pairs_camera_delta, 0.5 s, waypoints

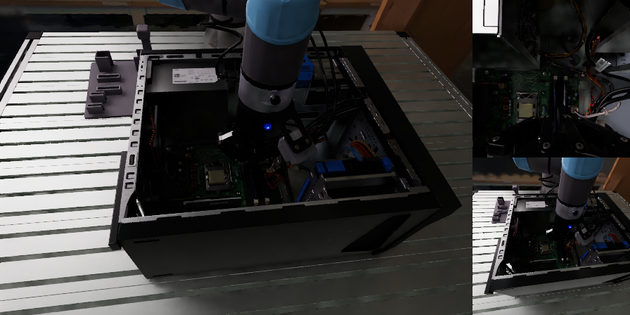R 26 16 538, -8 61 79, 99 -5 14, 14. Camera 483, 6 -61 -79

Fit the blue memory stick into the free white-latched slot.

position x=+4 y=-47 z=-62 rotation rx=+0.1 ry=+0.1 rz=-0.1 grip=-2
